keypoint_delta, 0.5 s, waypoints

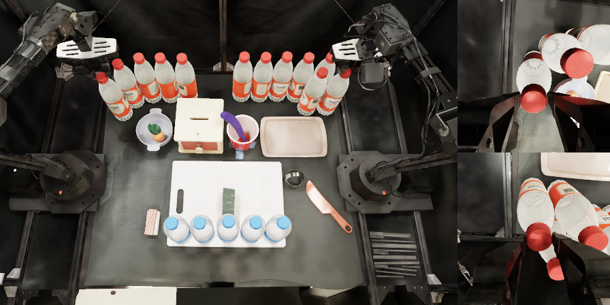R 354 793 569, -1 100 0, -99 -1 -12, 30. L -359 793 550, 1 100 0, 99 -1 14, 29. Camera 1020, 1 93 37, 100 -1 0

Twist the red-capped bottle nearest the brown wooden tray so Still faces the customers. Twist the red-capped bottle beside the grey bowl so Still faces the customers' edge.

R501505499512500507491500493 L498506500510499506489499496
